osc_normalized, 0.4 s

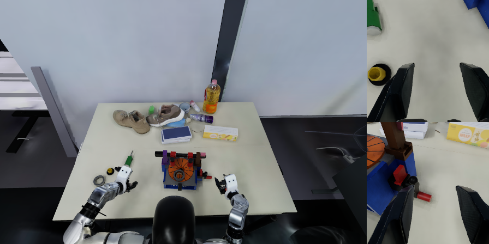R 323 -195 125, 84 40 -36, 43 -90 -2, 42. L 285 230 99, 63 -27 -73, -35 -94 4, 48. Camera -84 -17 987, 66 2 -75, 7 -100 3

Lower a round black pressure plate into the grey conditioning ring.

[0.000, 0.000, 0.000, 0.000, 0.000, 0.000, -0.01, -0.016, 0.256, -0.114, 0.000, 0.013, 0.138, -0.10]
